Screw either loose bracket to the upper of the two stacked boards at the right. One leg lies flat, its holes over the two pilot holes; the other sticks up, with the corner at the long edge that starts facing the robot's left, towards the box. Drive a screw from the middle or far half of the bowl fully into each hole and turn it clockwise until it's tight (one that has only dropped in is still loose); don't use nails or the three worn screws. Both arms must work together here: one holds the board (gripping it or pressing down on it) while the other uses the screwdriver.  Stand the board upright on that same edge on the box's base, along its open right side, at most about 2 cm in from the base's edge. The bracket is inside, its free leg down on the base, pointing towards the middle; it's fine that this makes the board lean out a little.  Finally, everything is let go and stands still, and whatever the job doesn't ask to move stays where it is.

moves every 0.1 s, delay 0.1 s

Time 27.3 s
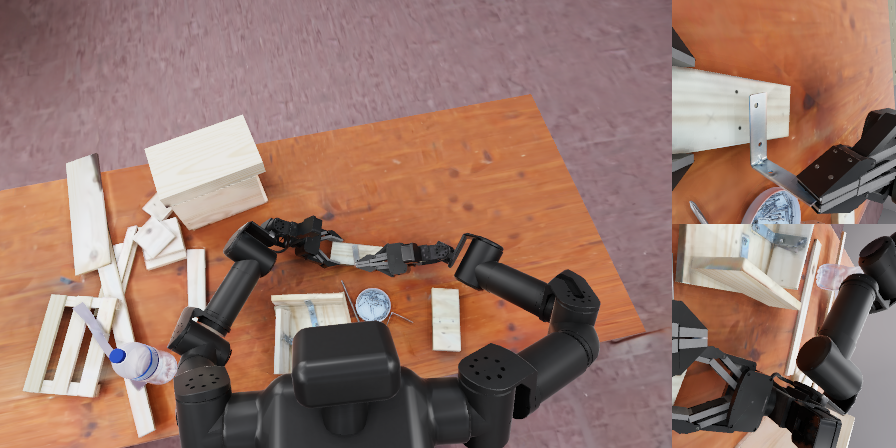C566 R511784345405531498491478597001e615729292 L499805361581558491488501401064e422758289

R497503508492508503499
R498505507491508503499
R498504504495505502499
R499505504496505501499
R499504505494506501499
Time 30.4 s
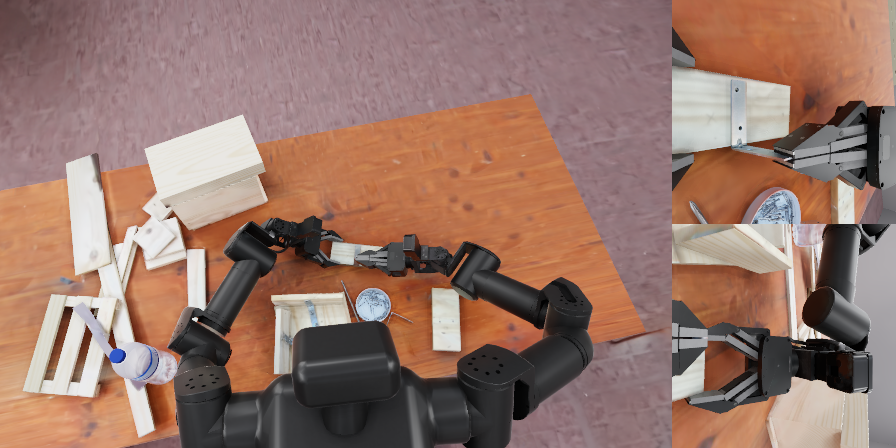C566 R511789351404525512512499599001e613733290 L499805361581558491488501401064e422758289

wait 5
R501500500
R501500500500501500499
R501501500
hold
hold
R500502499
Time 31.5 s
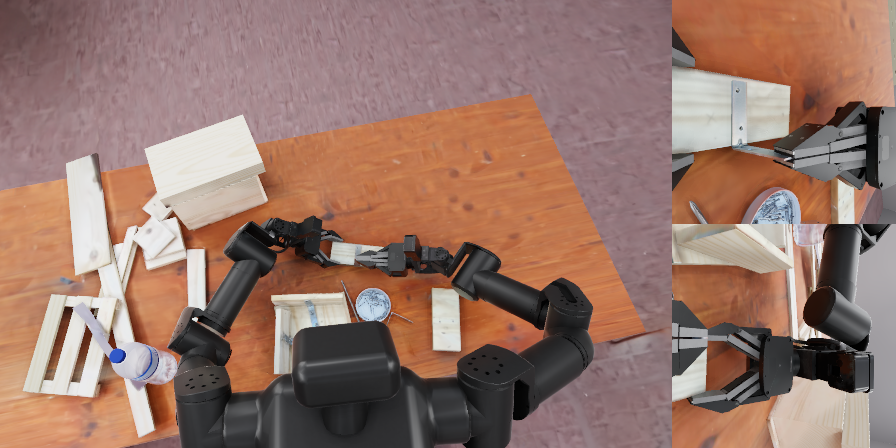C566 R512790351404525512512499599001e613733290 L499805361581558491488501401064e422758289

hold
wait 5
R500501500500500500514
R500501500500500500513
R500501500500500500510
R500498502
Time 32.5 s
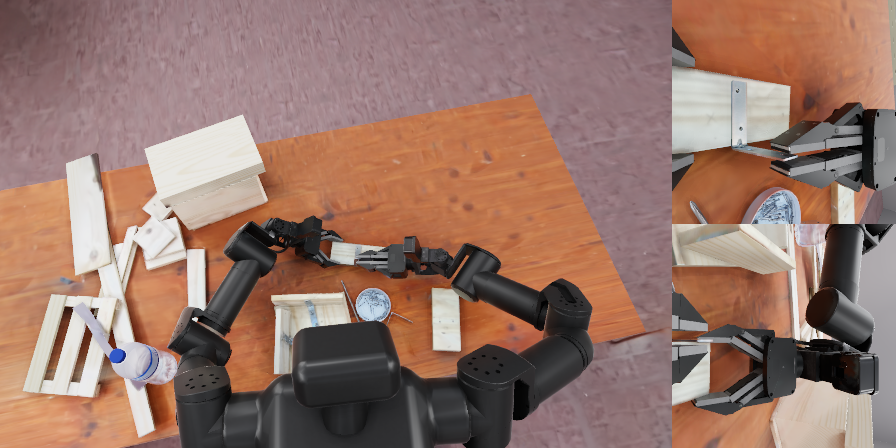C566 R512791350404525512512499599012e614733290 L499805361581558491488501401064e422758289

R500497502
R500497501
R500498501
R508496499
R516494497500501500500
R519498490499503496540
R516502481498504492540
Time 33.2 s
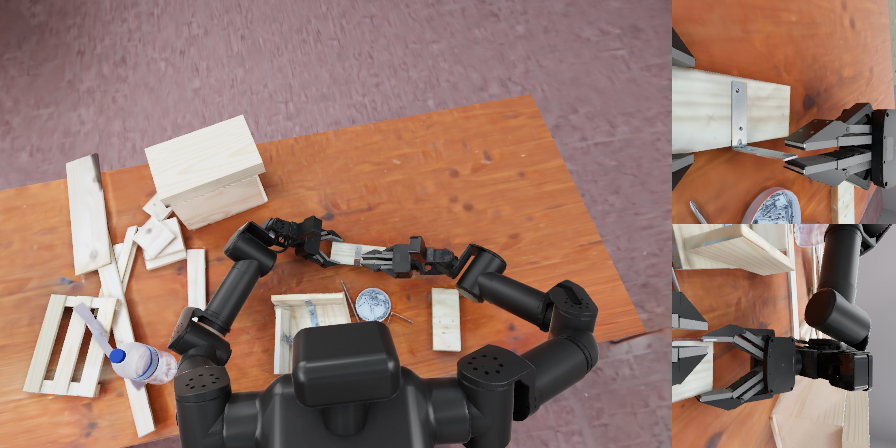C566 R516789349404526513514499599018e616731288 L499805361581558491488501401064e422758289

R513506471497506489540
R512507465496507487527
R506504475497504492515
R505503478498503494506
R507506478498505492500
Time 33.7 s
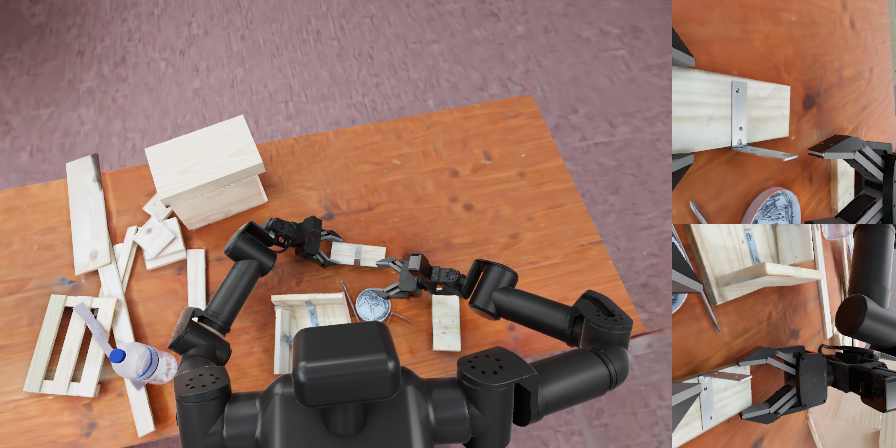C566 R521792338412542521523500597068e624721279 L499805361581558491488501401064e422758289

R507507476497505492500
R503503484498502495500
R503503487498502496500
R504503488498503495500
R503503487498502496500
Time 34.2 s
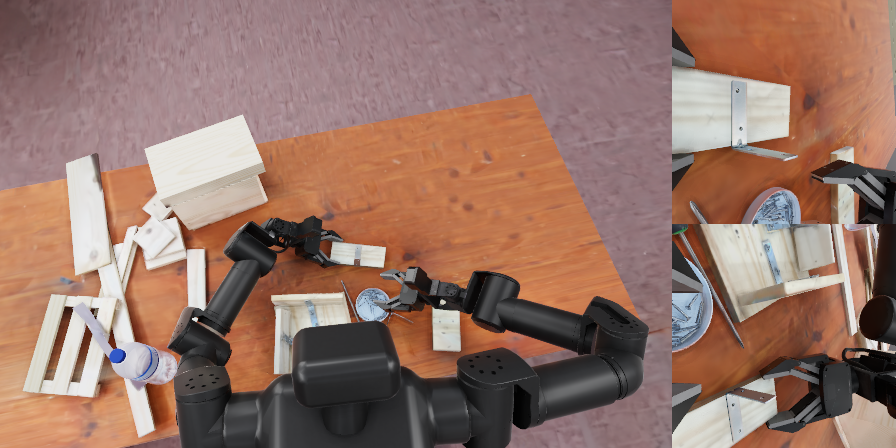C566 R524794330419552525530500595069e627716275 L499805361581558491488501401064e422758289

R502503489499502497500
R503503491499502497500
R502503491499501497500
R502503492499501497500
R502503492499502497500
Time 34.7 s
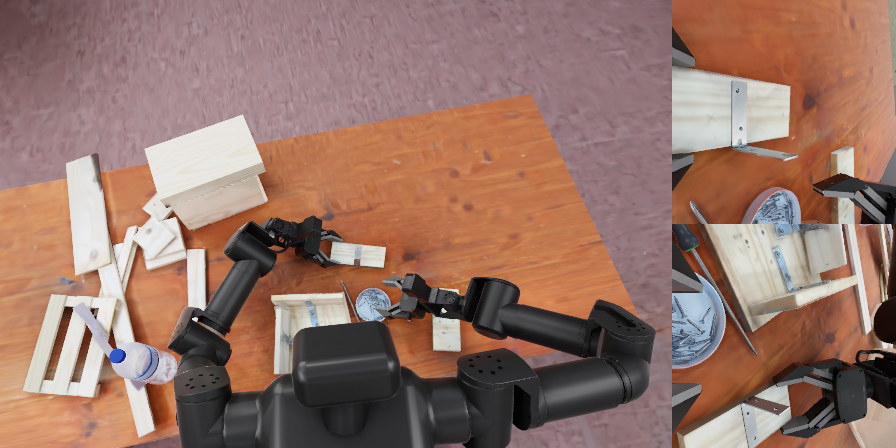C566 R525795326423557527533500594069e628714273 L499805361581558491488501401064e422758289

R502502493
R501501495
R501502498
R501501499
R501501498
R500501499
hold
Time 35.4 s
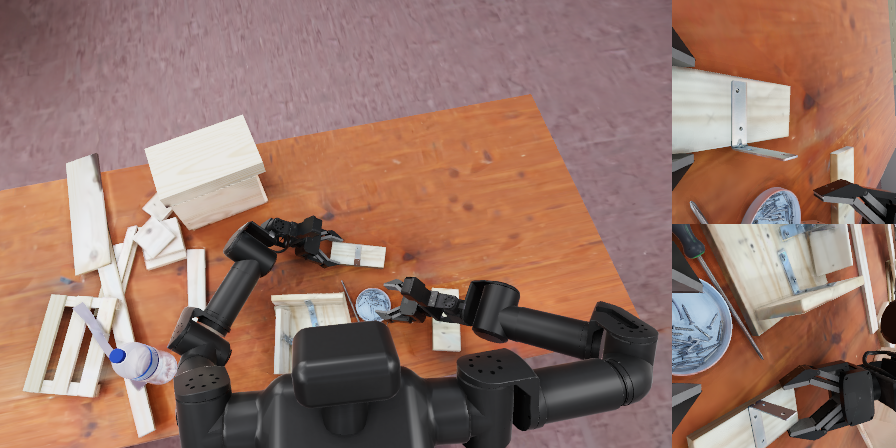C566 R526795324424559528535500594069e629714273 L499805361581558491488501401064e422758289

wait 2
R497500500500492500500
R493500499500484500500
R492499505501481500500
R492498506501481500500
R492497506501482500500
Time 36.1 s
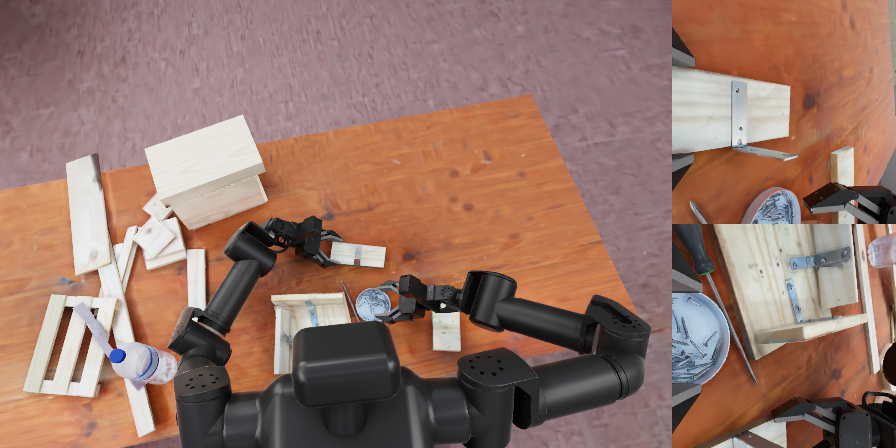C566 R523796322420559509512502599069e627716276 L499805361581558491488501401064e422758289

R491497506501482500500
R491497506502481501500
R491498506502481501500
R492499505501481500500
R491498505501481500500
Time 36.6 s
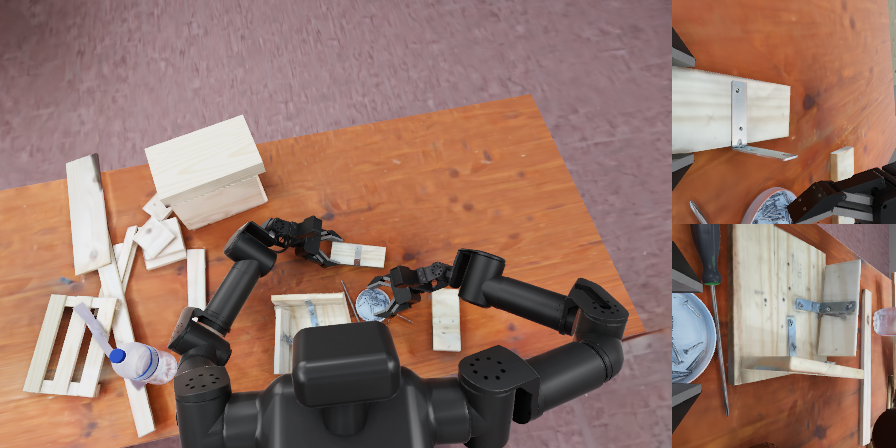C566 R519796322422559481478502597069e621722286 L499805361581558491488501401064e422758289

R492497505501483500500
R492498505501485501500e484513515
R494498504501488501500e487512511
R494499503501489501500
R494499503501487500500
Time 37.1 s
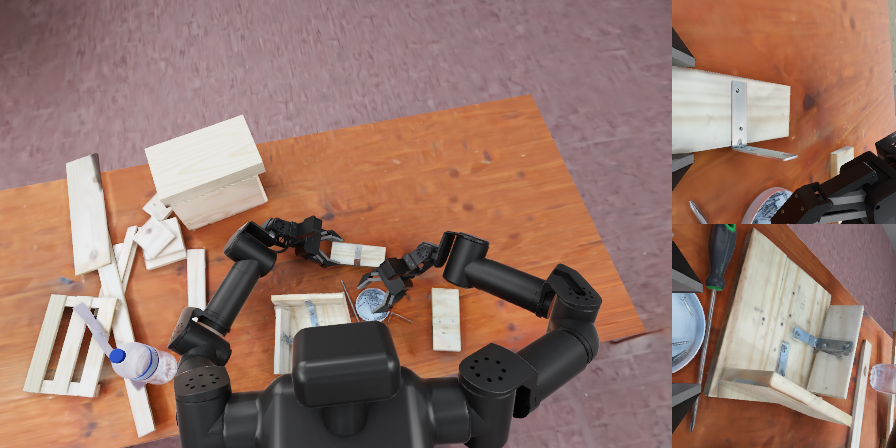C566 R515796323430559460451501587069e614727294 L499805361581558491488501401064e422758289

R494499504501488500500
R497499503501494500500
R500500502
hold
hold
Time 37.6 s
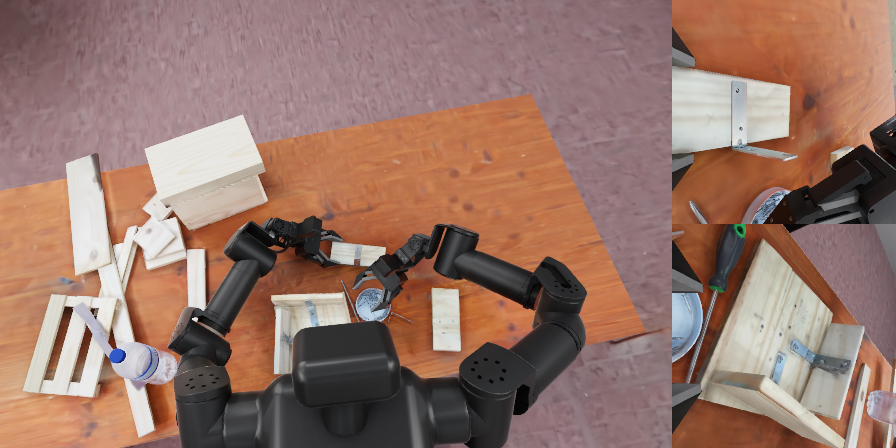C566 R514795324435559452441500581069e609730298 L499805361581558491488501401064e422758289

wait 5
R501502500500500500460
R501505501500500500460
R501506500499500500460
R501507499499500500470
R502507499500500500481
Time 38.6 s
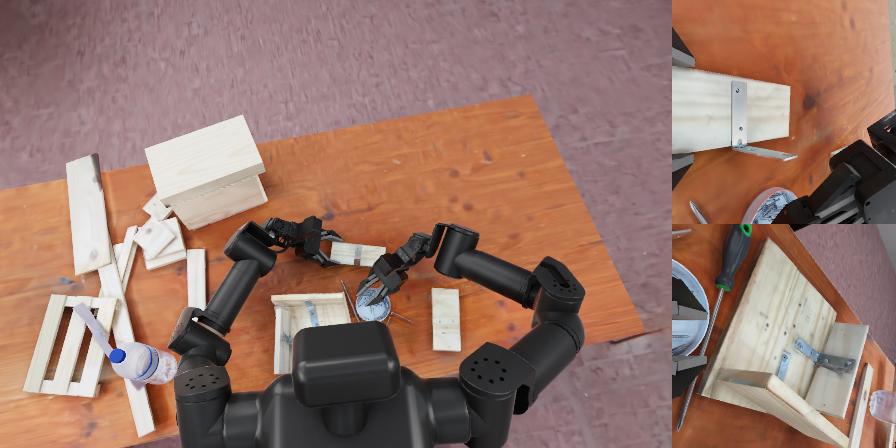C566 R514797324435560452441500581023e609730299 L499805361581558491488501401064e422758289

R502507500500500500491
R501507500
R501507500
R501507499
R500507499
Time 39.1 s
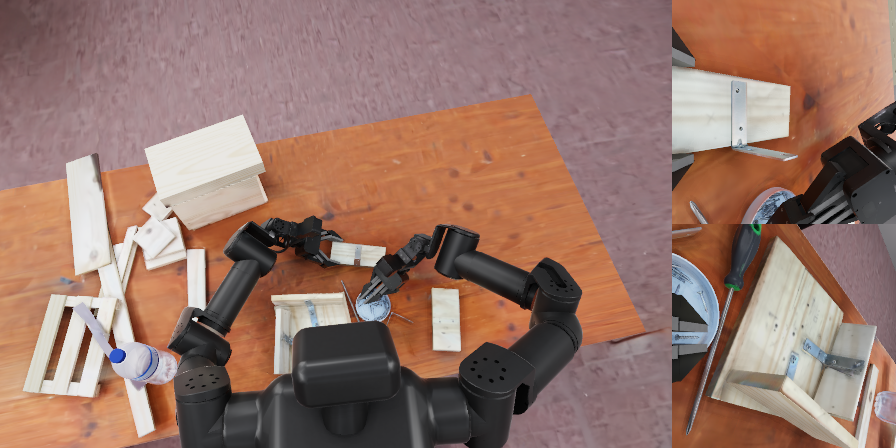C566 R515800325435560452441500581009e608731299 L499805361581558491488501401064e422758289

R499507498
R499505498
R498505497
R496505496
R496505496
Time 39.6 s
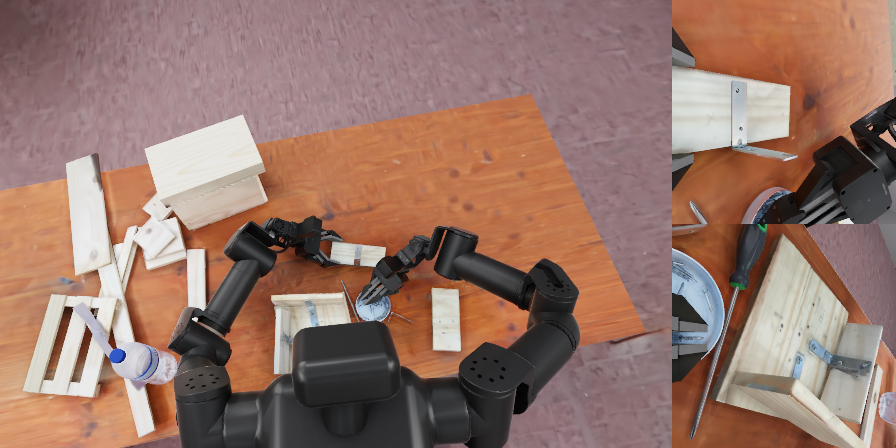C566 R515802325435560452441500580009e607732299 L499805361581558491488501401064e422758289

R498504497
R499504498
R499503499
R499503499
R499503499
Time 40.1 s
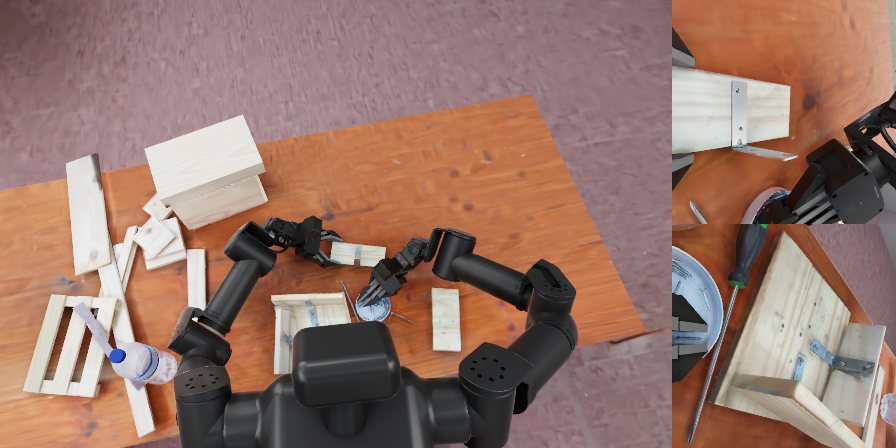C566 R514804324435560452441500580009e607733299 L499805361581558491488501401064e422758289

R500503498
R500503499
R500503499
R500504499
R500500500
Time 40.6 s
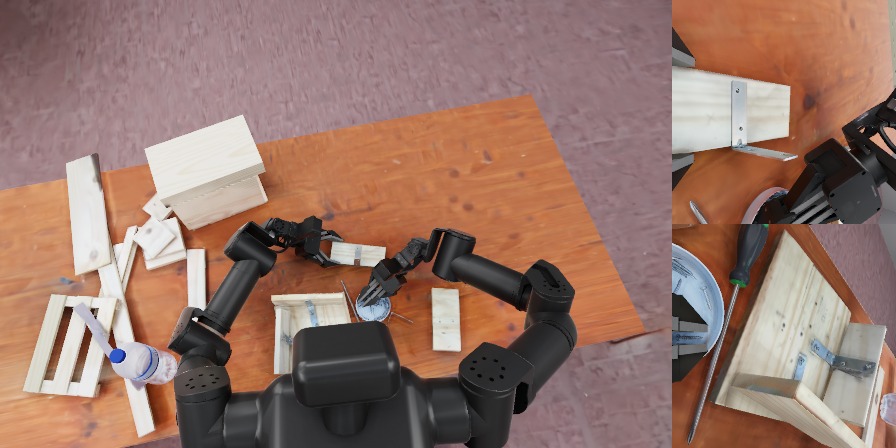C566 R514804324435559452440500580009e606734299 L499805361581558491488501401064e422758289

hold
R500499500
hold
hold
hold
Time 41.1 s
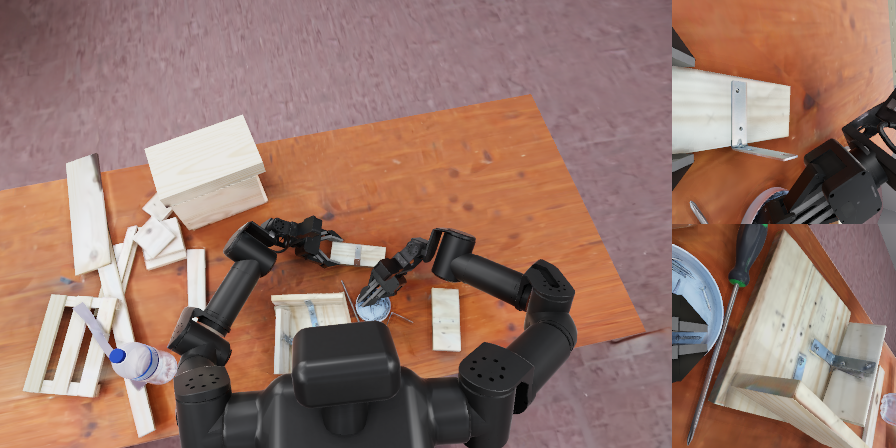C566 R514804324435559452441500580009e606734299 L499805361581558491488501401064e422758289

R500500499
hold
R499500499500500501490
R499500499500500501490
R500501499500500500494
R500500500500500500495
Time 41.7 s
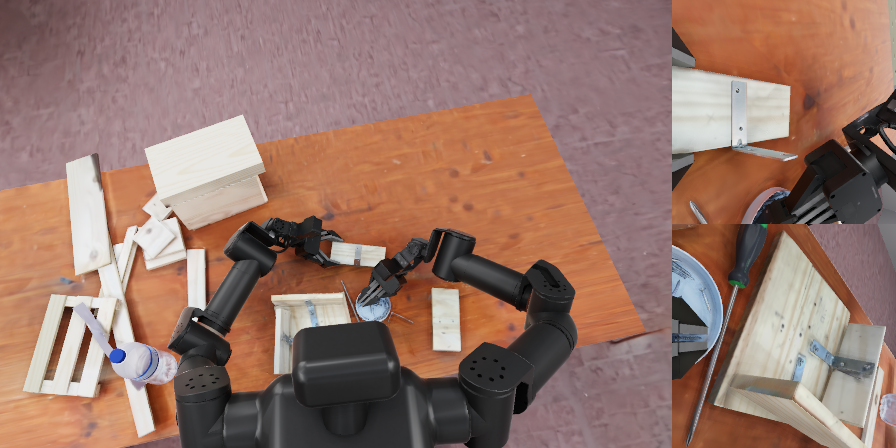C566 R514804324435559452440500580006e606733299 L499805361581558491488501401064e422758289

R499500500500500500495
R501494501
R503489502
R505485505
R505484506
R503490504
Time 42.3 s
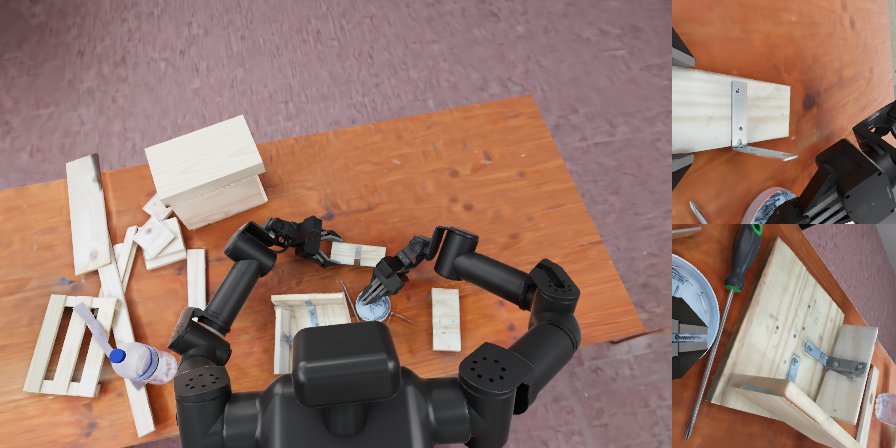C566 R515800324435559452441500580006e608732299 L499805361581558491488501401064e422758289

R501496502
hold
hold
R501495505506494501495
R500491509512488501495
R498489513514487502495
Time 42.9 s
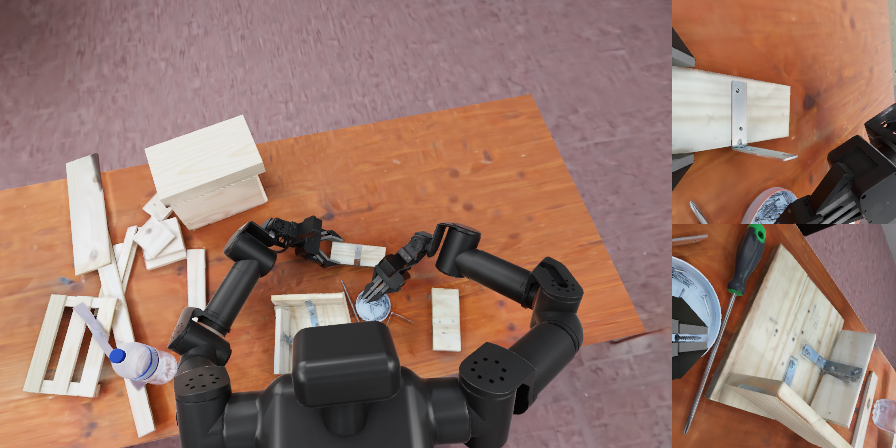C566 R516798326438562452436496577006e608730299 L499805361581558491488501401064e422758289

R499489513514487502495
R501492513514487502495
R500491514514486502495
R500493514514486501495
R500493514515487501495
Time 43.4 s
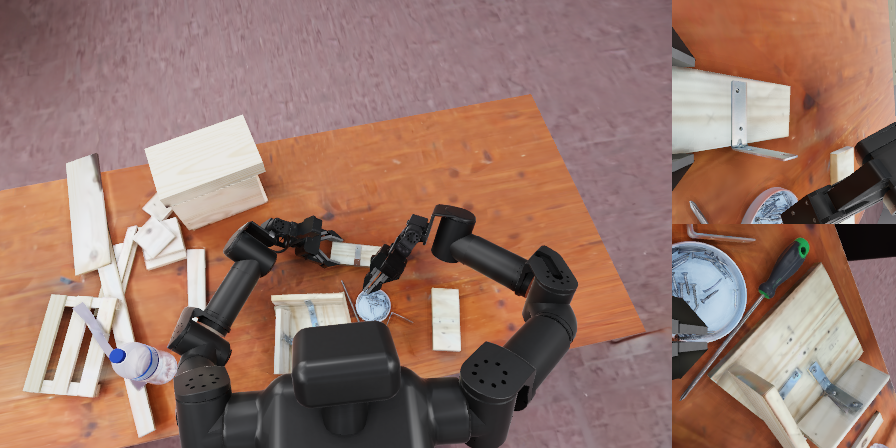C566 R517793331448572454420477555006e605728304 L499805361581558491488501401064e422758289

R501494513514487502495
R501494514514486502495
R501495514514486502495
R501495514514487502495
R501496514514487502495
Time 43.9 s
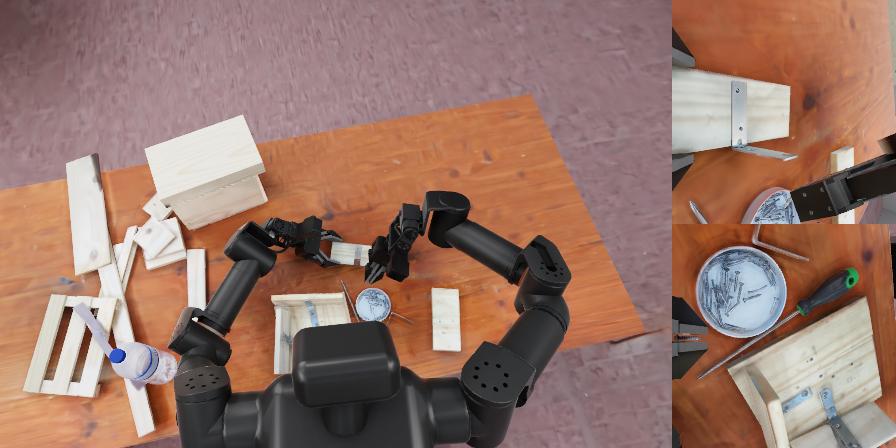C566 R518791337457582462410465526006e601727309 L499805361581558491488501401064e422758289

R501496514514486502494e491501506
R501497513514486501494e491502505
R500498512513487502494
R500499511513487502494
R500499513513487502494
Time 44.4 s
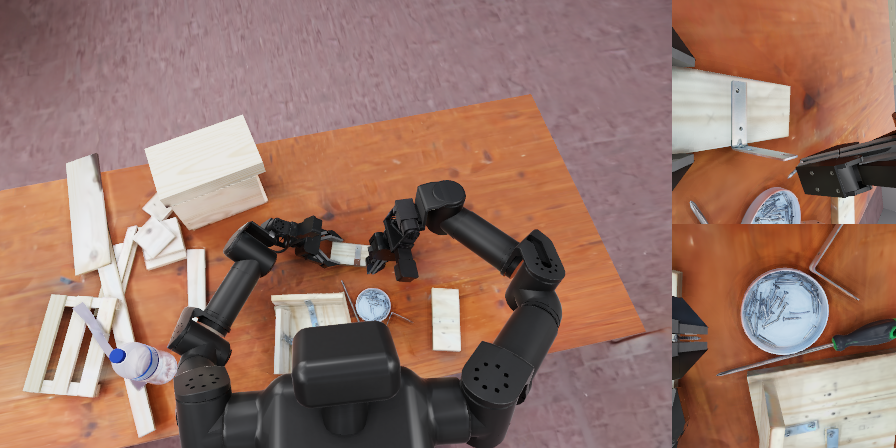C566 R519791344464590474408461494006e597726312 L499805361581558491488501401064e422758289

R499499513513487502494
R499499513514487502494
R498499512514486502494
R497500511513486502494
R497502509513486502494
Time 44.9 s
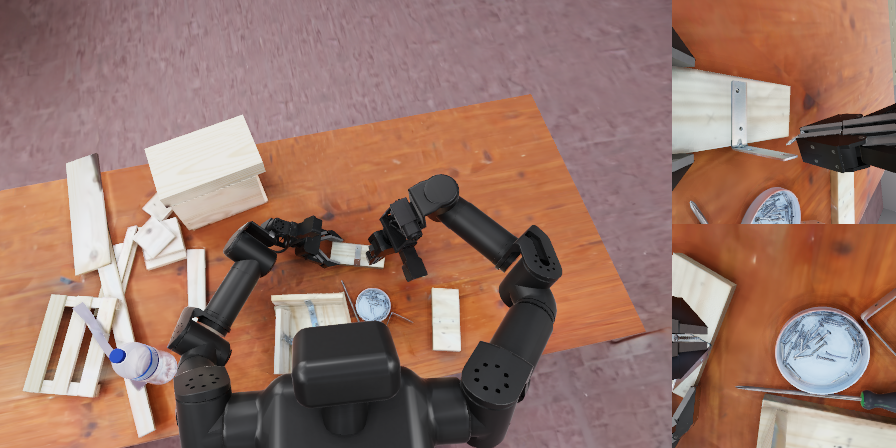C566 R520791351467594489414465462006e595726313 L499805361581558491488501401064e422758289

R497502509513486502494
R495502508513486502494
R494503508513486502494
R493504507513486502494e505497499
R492503507513486502494e507493499
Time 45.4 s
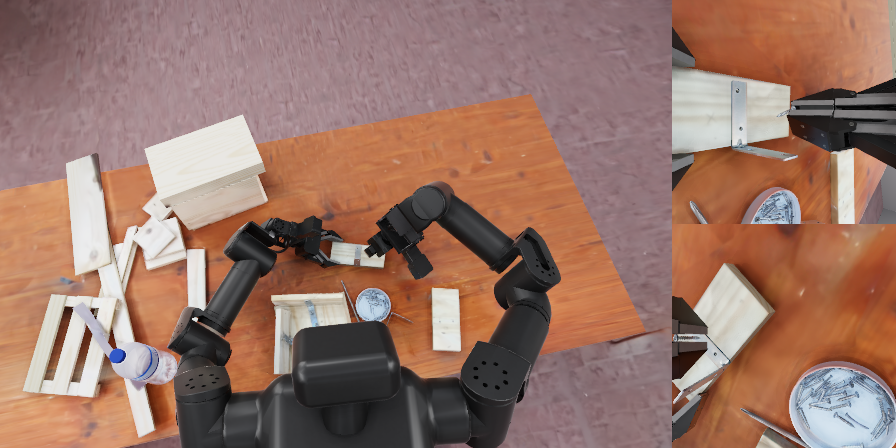C566 R519793357465594504428476435006e594728313 L499805361581558491488501401064e422758289

R494504508514486501494
R493505506513486501494
R495504501507491500494
R496505499505493500494
R495504504507493501494
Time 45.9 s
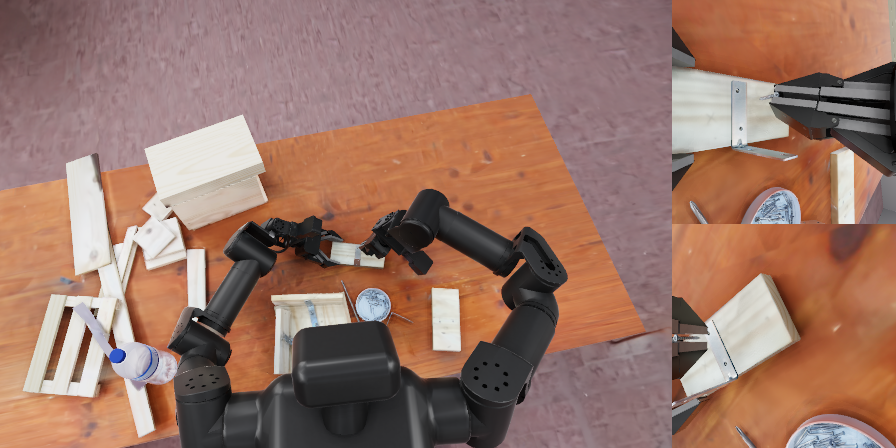C566 R516794361462591516443490418006e597726312 L499805361581558491488501401064e422758289

R495504502507492501494
R497503500504495500494e503495501
R498504500503496500494
R498504503505495500494
R498504500503496500494
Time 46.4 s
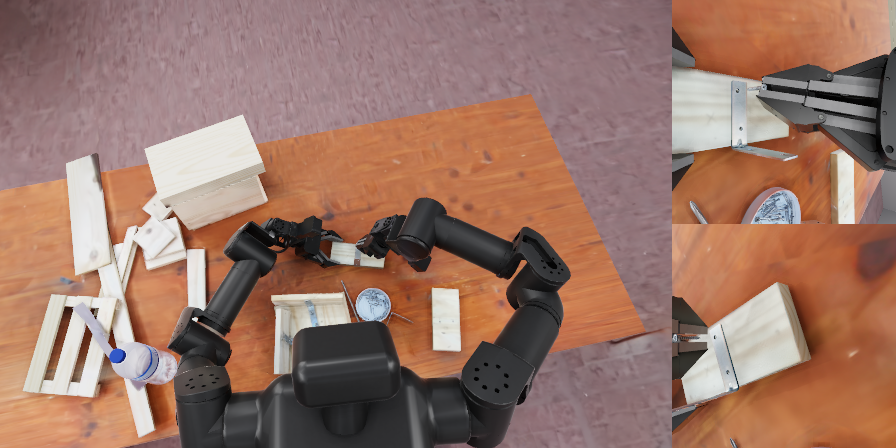C566 R514796363459589521452499412006e598725312 L499805361581558491488501401064e422758289

R499505498
R500505500
R500504499
R500503499
R500502498
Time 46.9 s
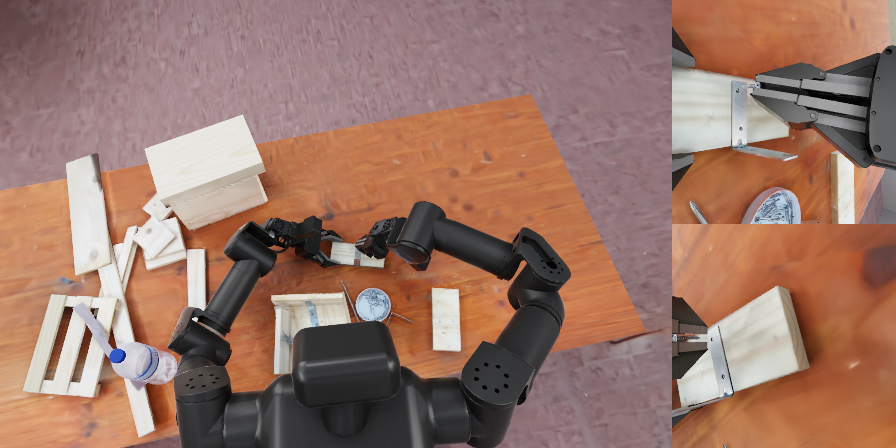C566 R514797363458588522454500411006e599725311 L499805361581558491488501401064e422758289

R500502498
R500502498
R500502498
R500502499
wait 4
R501500499
R501501499
R502501498
R502501498
R502502499
R501504500
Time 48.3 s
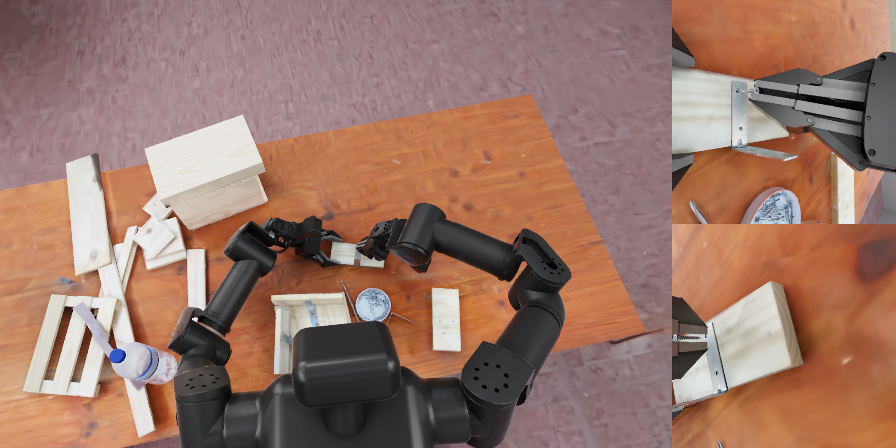C566 R514798362458588521454500411006e599725311 L499805361581558491488501401064e422758289

R501505500
R501505500
R501504500
R500503499
R500503499
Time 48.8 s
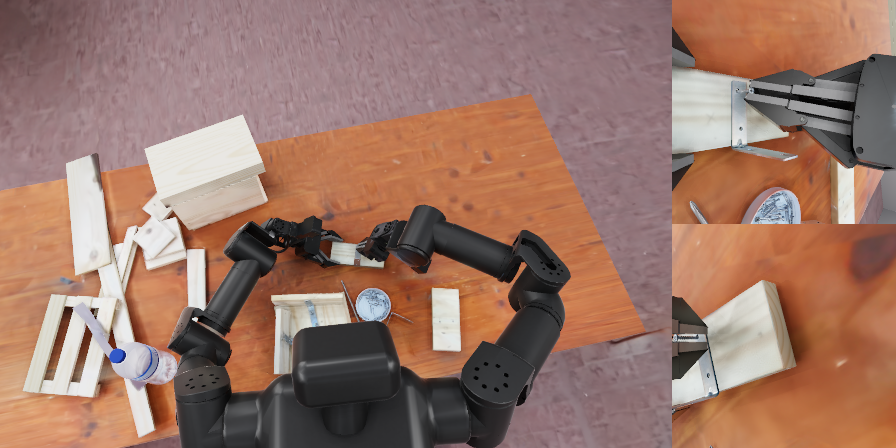C566 R514800362458588521454500411006e599726310 L499805361581558491488501401064e422758289

R500503500
R500504500
R500504500
R500502500
hold
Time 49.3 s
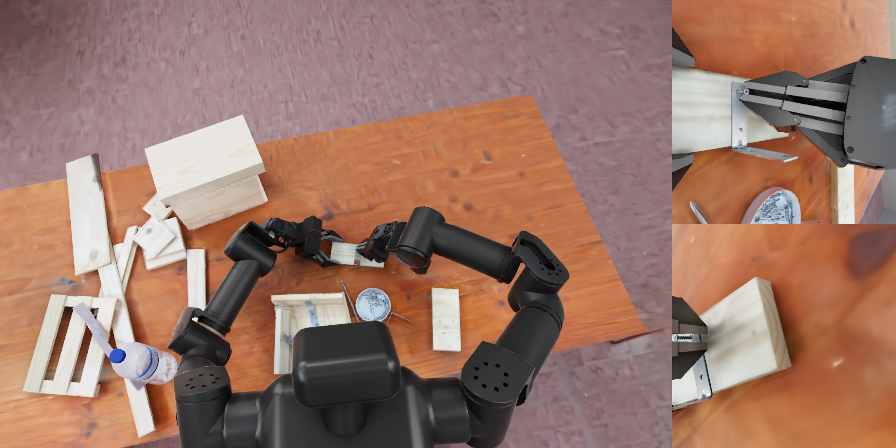C566 R514802362458588521454500411006e599727310 L499805361581558491488501401064e422758289

hold
hold
R500500500500500500514
R500500500500500500505
hold
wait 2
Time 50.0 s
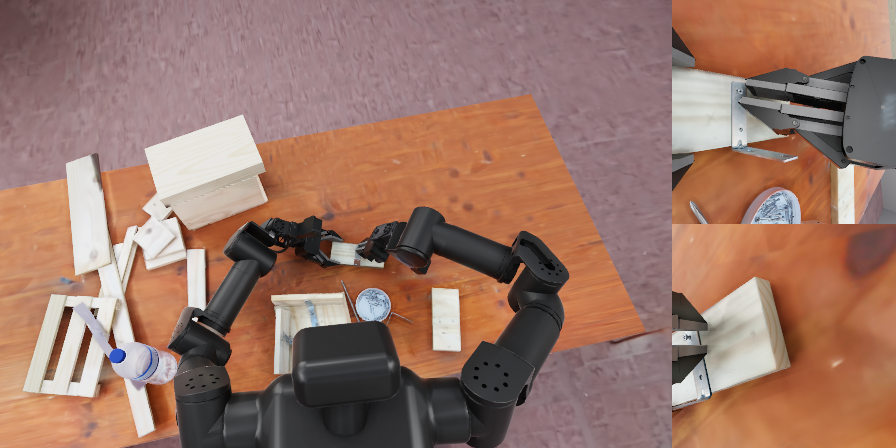C566 R514802362458588521454500411011e599726310 L499805361581558491488501401064e422758289

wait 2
R501493499
R503485499
R506479500499503500500
R508477500498505501500
R509483498495508503540
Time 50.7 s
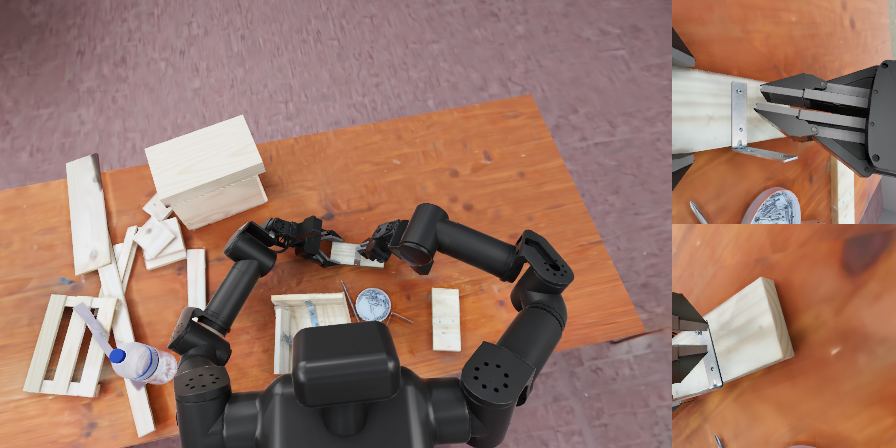C566 R516797360459589520452497412011e600725310 L499805361581558491488501401064e422758289

R510488498492512504540
R510494498490514504540
R510496498489515504529
R509497496488516505518
R509497496488516505508
